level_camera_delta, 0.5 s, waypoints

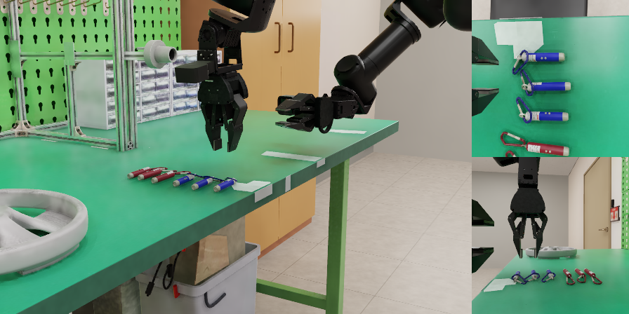R 105 184 1244, -68 0 -73, 0 100 0, 25. L -23 223 1125, 2 100 3, -87 0 49, 27. Camera 297, 0 22 98, 100 0 0

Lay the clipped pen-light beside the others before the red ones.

R500500500500500500501 L499494519500500500501
